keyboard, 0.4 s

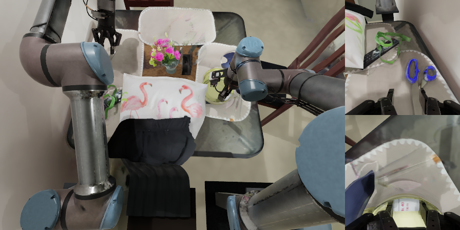R 247 724 403, 1 100 0, -66 0 -75, 51. L -324 660 618, -16 76 -63, -97 0 25, 46. Camera 760, 0 92 39, 100 0 0

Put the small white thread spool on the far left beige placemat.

R> x4
